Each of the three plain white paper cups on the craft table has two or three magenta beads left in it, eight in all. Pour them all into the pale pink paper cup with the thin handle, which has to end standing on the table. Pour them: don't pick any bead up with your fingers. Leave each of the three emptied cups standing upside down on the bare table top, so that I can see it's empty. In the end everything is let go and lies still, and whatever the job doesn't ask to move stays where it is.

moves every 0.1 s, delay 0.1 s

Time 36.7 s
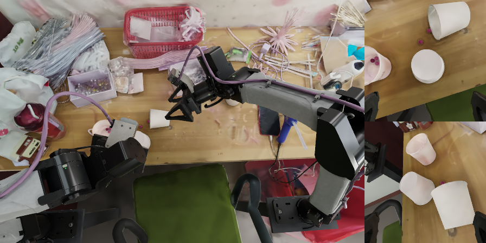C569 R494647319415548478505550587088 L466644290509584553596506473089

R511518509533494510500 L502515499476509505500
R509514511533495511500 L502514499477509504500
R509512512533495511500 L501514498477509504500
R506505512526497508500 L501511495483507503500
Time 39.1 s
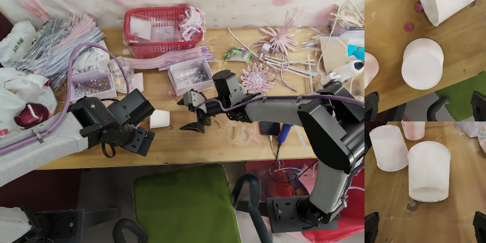C569 R503665321410543490490502599088 L468652296506599515593500463089

hold
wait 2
R488502501500502501500 L503511507502500499500
R479504502501504501500 L505520512503500498500
R477506503500505501500 L505523513503500497500
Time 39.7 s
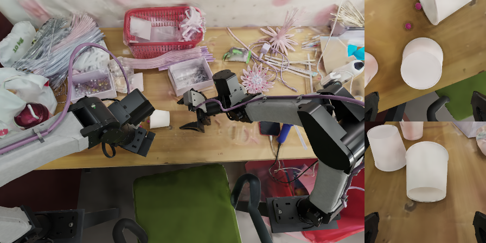C569 R502665322410543492492501600088 L468653297506599515593500463089

R475507500499503500500 L502526509502500499500
R476504501 L501523506
R477501503 L501521504
R481500502 L499519503500500500500
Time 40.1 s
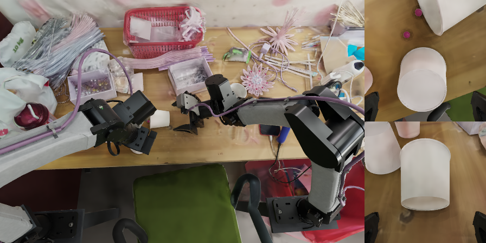C569 R497668321410544494494501600088 L469660299507599515593500463089

R483501501 L499516502
R485501500 L499514501
R485501500 L498514499500500500500
R485500499499499501500 L497515498499500501500
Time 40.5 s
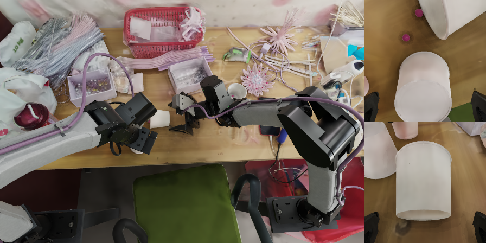C569 R494670321410544495494500600088 L469663300506599515593500463089

R487499500 L498513498
R488499500 L497512498
R490500499 L497510498
R491500498498500500481 L497509498500500500481
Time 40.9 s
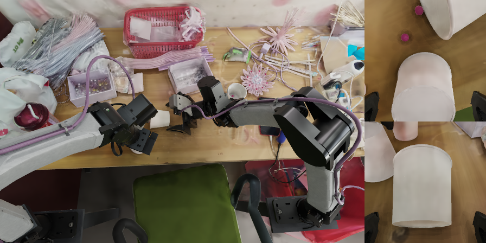C569 R492670322410544495494500600088 L468666300506599514593500463089

R492499498498500500481 L497507498500500500481
R492498499499500501489 L498506498500500500489
R493498500 L498506498
R493498500 L498506498
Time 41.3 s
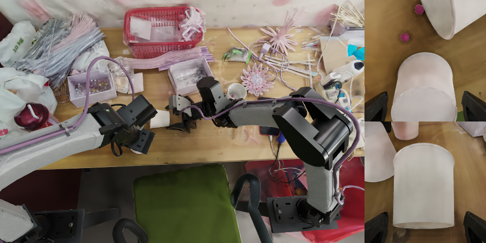C569 R491671321410544494494500600070 L468666300506599515593500463072

R494498500 L498505498
R496499499499500500480 L499502500500500500480
R498499500499500500480 L500500500500500500480
R499500500500500500488 L500500500500500500489
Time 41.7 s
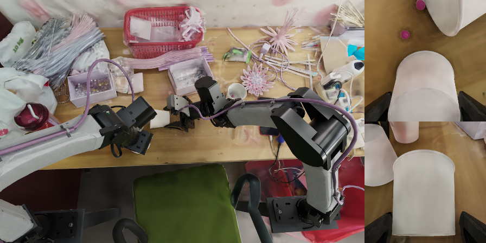C569 R490670321410543494494501600059 L468668299505599514593500463061

R500501500500500500495 L499500500500500501492
R501501500500500500495 L499500500500500501492
R500501500500500500495 L499500500500500501492
R500500500500500500505
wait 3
R505489500498501499500
R509477501497503498500
R514469501493507496500
R517462502490511494500
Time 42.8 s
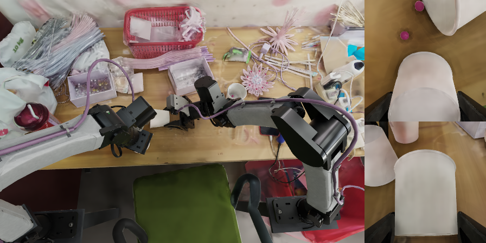C569 R490669321411544494495503600056 L468667299506599514593500463060

R518467499486514492500
R519480497483516490500
R521495494479518487500
R522501492477519486500
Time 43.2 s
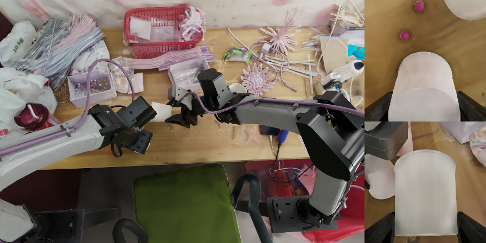C569 R493660321413549499507514599056 L468667299506599514593500463060

R522500492477519486500
R520495491479519486500
R519492490479519487500
R517491489479518487500
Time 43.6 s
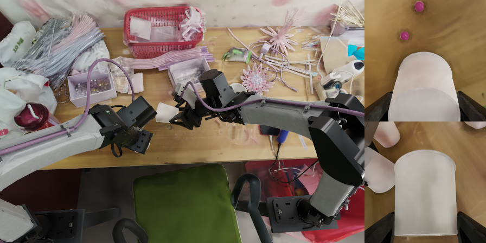C569 R498662320421561503528532591056 L468667299506599514593500463060

R516491491480518487500
R516489493480519487500
R516489493481519487500
R516489492481518487500
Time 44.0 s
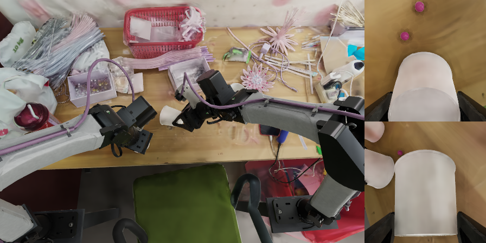C569 R502664318430572502548544576056 L468667299505599514593500463059

R516489491481518487500
R516489491481518487500
R517488490480519487500
R517488489480519487500
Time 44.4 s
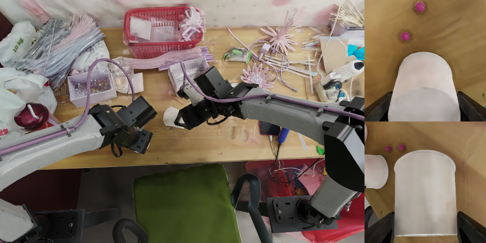C569 R505663317440580499565550557056 L468667299505599515593500463059

R518489488480519487500
R518491488480518486500
R518492487479518486500
R517494487479518485500
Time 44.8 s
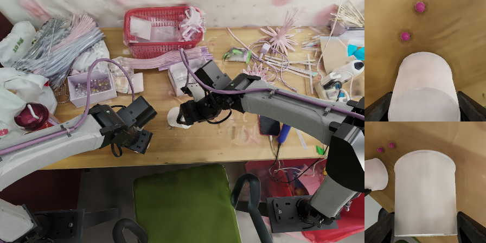C569 R508660315448585495579551535056 L468667299505599515593500463059

R516499486478518484500
R516501484477518484500
R515501483477518484500
R514499482477518484500
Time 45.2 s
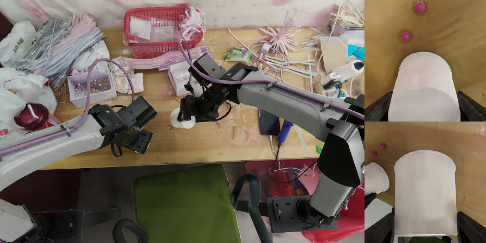C569 R510658314455589487588546512056 L468667299505599515593500463059

R512498481477518484500
R511497480477518484500
R511496479476518485500
R510496480476518486500
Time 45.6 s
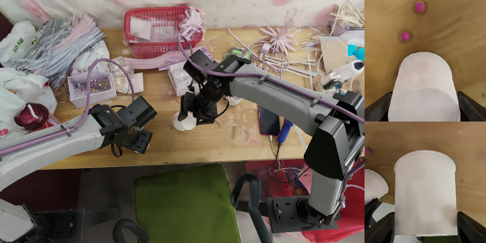C569 R510657312463590479593535488056 L468667299505599515593500463059

R509495481477518487500
R508494482478518488500
R511496478478517489500
R514498474479517489500
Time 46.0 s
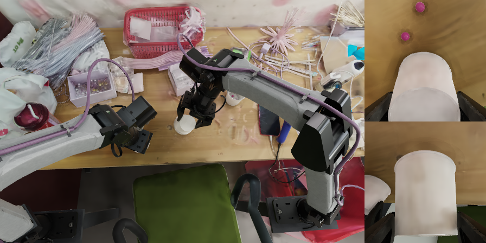C569 R510657310467589469592523467056 L468667299505599515593500463059

R517504473481514490500
R518509474483511490500
R518508477486508491500
R514503481489506494500
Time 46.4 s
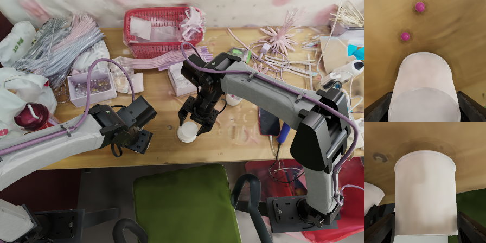C569 R512659305469587461588510453056 L468667299505599515593500463059

R512500485491504495500
R511500486492503496500
R511500488493502496500
R512503487493502496500
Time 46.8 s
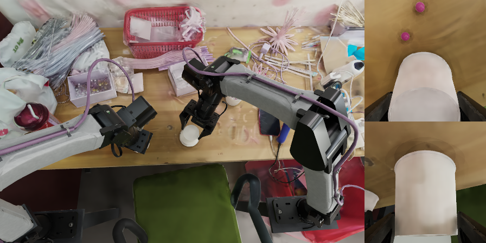C569 R513661303470586458586505450056 L468667299505599515593500463059

R512505487493501496500
R511504488493501496500
R510501490494501497500
R509500490495501497500
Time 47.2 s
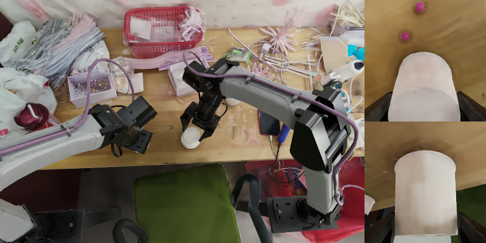C569 R514662302471585456586503449055 L468667299505599515593500463059

R509500490495500497500
R510499490495500497500
R510499491495500497500
R509499491495500497500
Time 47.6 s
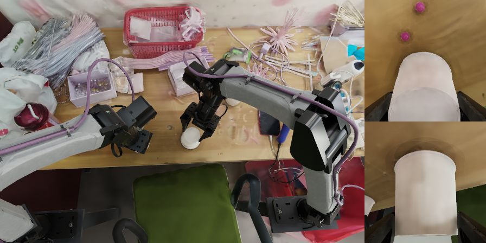C569 R514663301471585456586502448055 L468667299505599515593500463059

R507497492496500498500
R504497495
R502497497
R500497499
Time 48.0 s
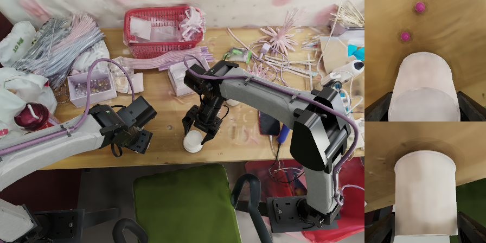C569 R516663299473584452586498448055 L468667299505599515593500463059

R500497500
R499498501
R499498501
R499498501
R499498501
R499498501
R499498501
R500498501
R500498501
R499504502 L498494498499498500490
R497509503502500501500 L495487496498497501490
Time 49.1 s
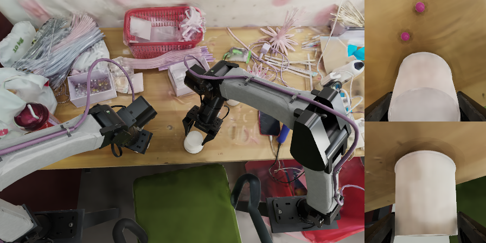C569 R516663299474583452586497448055 L468667299505599515593500463059

R498512502 L496483503498491501490
R499514501 L499480511499485500490
R500510502500500500514 L505482524500479498490
R500509502500500499507 L505490531500474499490
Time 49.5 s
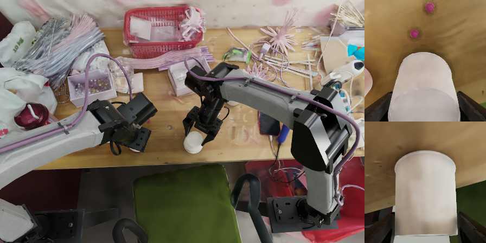C569 R516664299472583452585499448057 L467664301502599515595502470059

R502507501500499498530 L506497535499473499490
R503505498499499498524 L508499537500474498490
R507498498498499497515 L509499532501480497490
R511492499498498496500 L509501527501484496490
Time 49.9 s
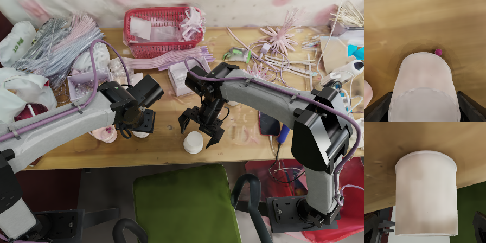C569 R516664299472583452585499448088 L470663313499599516600503493059

R512481508502498496500 L505504513500490497490
R511470520507498497500 L502507505499493498490
R509473522508499498500 L501505501499496498490
R514475527513498497500 L502502499500496497490
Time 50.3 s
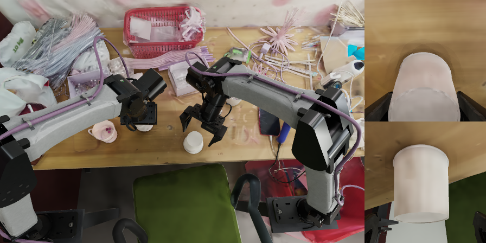C569 R518659300474584453586498449088 L471665318498599517600502502059

R518479528517497495500 L503501497501497497490
R522483532522496492500 L503500489501497497490
R524485535526496491500 L506496484501497496490
R526487537528496490500 L507492479502498495490
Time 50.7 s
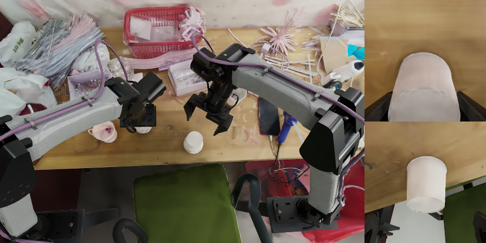C569 R522653307478591466587503451088 L469667316496599516600503505059

R526489539530496489500 L509491474501499495490
R526493540530496489500 L509492471500499496490
R525494543531497488500 L509492471500498496490
R522496542531497489500 L508492472500498495490
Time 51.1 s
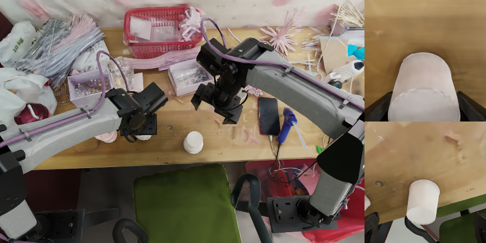C569 R528648315486598489590508456088 L471667309496598517600503505059

R520496542532498490500 L507492471500498495490
R517499537532498490500 L507493471499498495490
R514500534533497490500 L508493471499498496490
R511500533533497490500 L508493471499498496490
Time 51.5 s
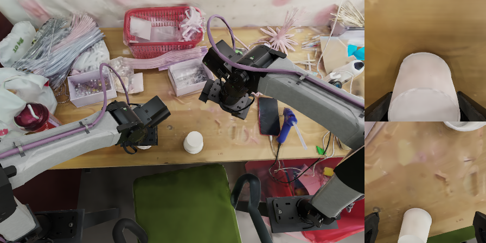C569 R536648322495599513592509461088 L471667301496598518600503505059

R507499531534497490500 L507493470499498496490
R505497532535497491500 L506494469499498496490
R506495532535498491500 L505494469499498496490
R507494531535498492500 L505495471498498496490
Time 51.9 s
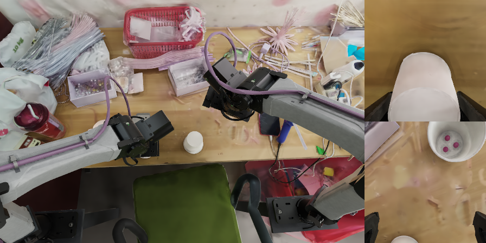C569 R540652325504593537594509468088 L473667293496598518600503505059

R507492530536498492500 L505495472498499496490
R507492528536498492500 L504496475498499496490
R506490527536498492500 L503496477497499497490
R505490526536498493500 L501495479496499498490
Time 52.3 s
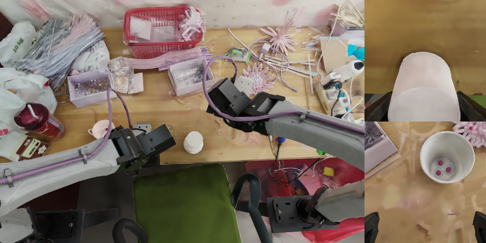C569 R545655328510580559597506476088 L474667286496598519600503504059

R506491523535499493500 L498493480496500499490
R509496518531499493500 L499487485496502499490
R511499513526500492500 L501482489496503498490
R510499510521501494500 L501482507497503497490
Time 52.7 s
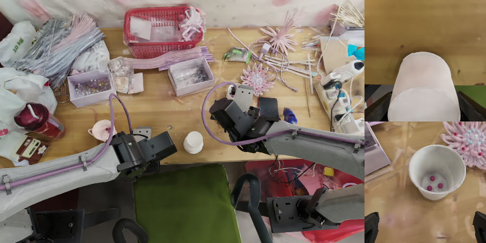C569 R550660330513563576598501483088 L473667283494598518600505504059

R507497509516501496500 L503482523497503496490
R502495509512502498500 L505484521498502495490
R499495509509502499500 L502490523498501497490
R498495508508503499500 L501498518497501498490
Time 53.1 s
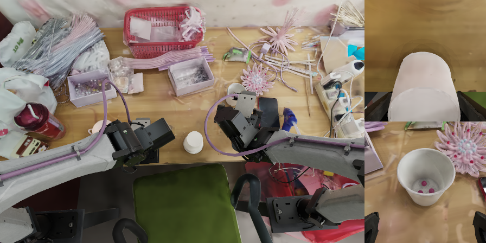C569 R553661330514555582599498485088 L473663289496598519600503503059

R499497507507503499500 L502500518496501499490
R500499506506503499500 L502499518497500498490
R501500505505503498500 L503497515497501497490
R501500503504502499500 L504497510497501497490
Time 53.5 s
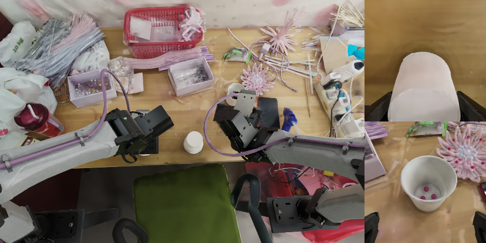C569 R552660331514552584599499484088 L472663296495598518600504504059

R501499502503502499500 L505497508497501497504
R500498502 L505497507497500497500
L504497507497500497490
L504497507498500497490
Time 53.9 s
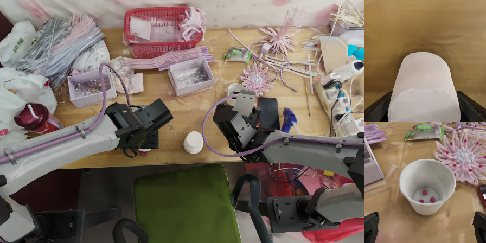C569 R553660332517549586598498482088 L472663299496598518600504504059

L504497507498500497490
L505498504498500497504
L505498502498500497500
L505497500498500497490
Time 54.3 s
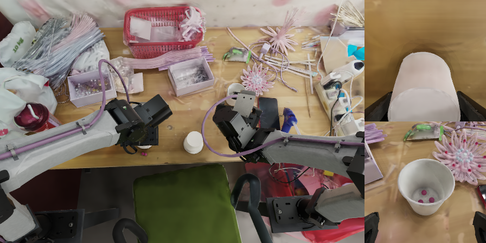C569 R553660332517549586598498482088 L472663301496598518600504505059

L505497500498500497490
L505497500498500497490
L505497500498500497504
L504498500498500497500
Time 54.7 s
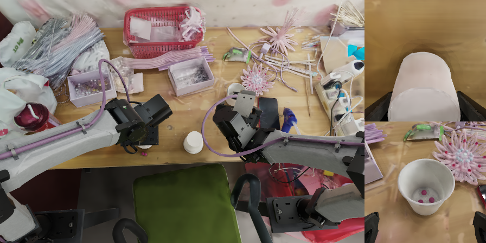C569 R553660332517549586598498482088 L473663301496598518600503505058

L502499499498500498490
hold
hold
L501500500500500500504
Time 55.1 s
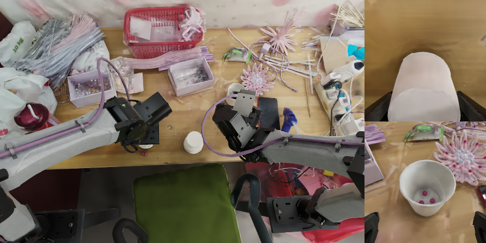C569 R553660332517549586598498482088 L473663301498599516600501505058

hold
L500500500500500500490
hold
hold
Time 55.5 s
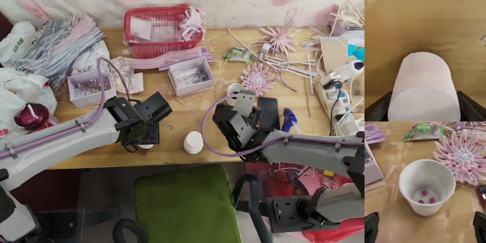C569 R553660332517549586598498482088 L473663301498599516600501505058

R499504513500498502500 L500500500500500500504
R499507523501497502500
R498507525501496502500 L500500500500500500490
R501507525502498502500
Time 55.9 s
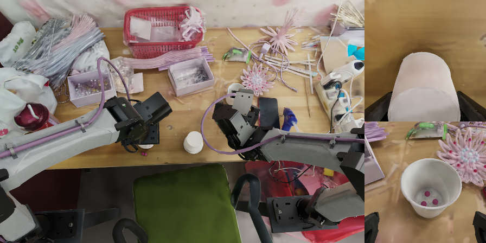C569 R552662334516550585599498483088 L473663301498599516600501505058

R500504522502498502500 L500500500500500500504
R501504520
R502503517 L500500500500500500490
R502503514501500501500
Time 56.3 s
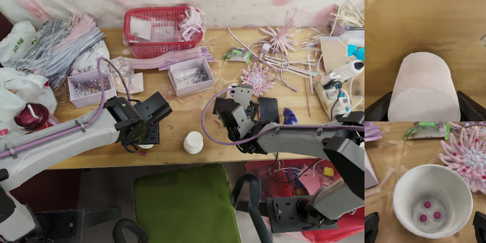C569 R553665340515550585599498484088 L473663301498599516600501505058

R502502513 L500500500500500500504
R502502513
R504503512 L500500500500500500490
R503502509
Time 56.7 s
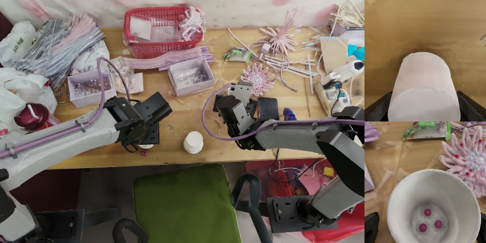C569 R554667343515550585599498484088 L473663301498599516600501505058

R502501508 L500500500500500500504
R502500508501500501500
R502499507 L500500500500500500490
R502499506
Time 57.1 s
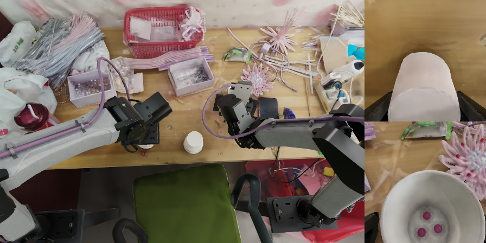C569 R554668344515550585599498484088 L473663301498599516600501505058

R502499504 L500500500500500500504
R502499504
R502499504 L500500500500500500490
R502499504
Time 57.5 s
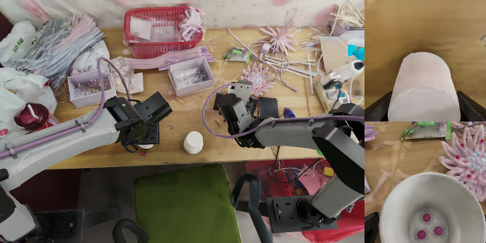C569 R554668345515550585599498483088 L473663301498599516600501505058

R502499503 L500500500500500500504
R501499502
L500500500500500500490
hold
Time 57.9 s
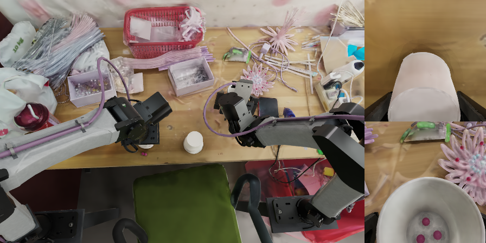C569 R555668346515550585599499483088 L473663301498599516600501505058

L500500500500500500504
hold
hold
R502502499500501500480 L500500500500500500490
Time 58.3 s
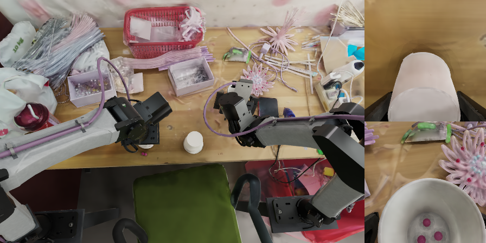C569 R555668346515550586599499483088 L473663301498599516600501505058

R503503499500501500480
R504503498499501499469 L500500500500500500504
R506502496498501498480
R509495492497503497488
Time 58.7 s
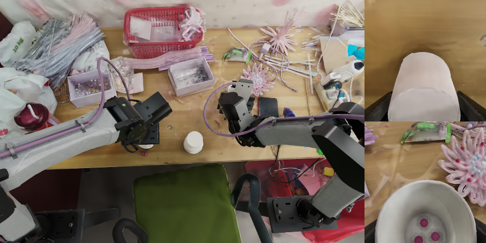C569 R555668346515549586599499483059 L473663301498599516600501505058

R512488488497505497494 L500500500500500500490
R506477475497506497494
R499466464499506498494 L500500500500500500504
R490464458500505499504
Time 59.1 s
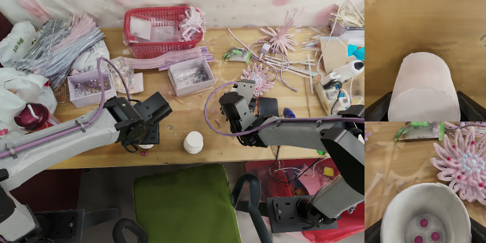C569 R556665343518552584598496481056 L473663301498599516600501505058

R487468456501504499500
R490474459501505498500 L500500500500500500490
R493477460501506497500
R492475460501505498500 L500500500500500500504
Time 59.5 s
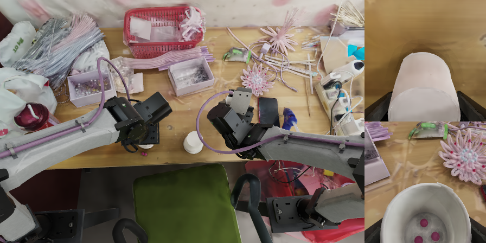C569 R549658330517552583598495483056 L473663301498599516600501505058

R492472462502505498500
R492471462503505498500
R492470462504505498500 L500500500500500500490
R495472465504504498500
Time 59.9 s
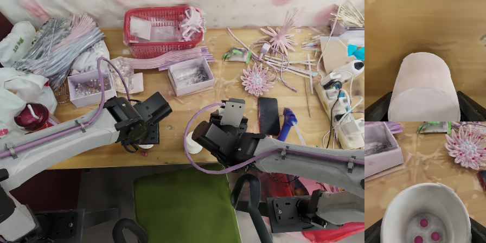C569 R541653319517553583598495483056 L473663301498599516600501505058

R494472466504504498500 L500500500500500500504
R493473468504504498500
R491473470504503498500
R488480469504501498500 L500500500500500500490
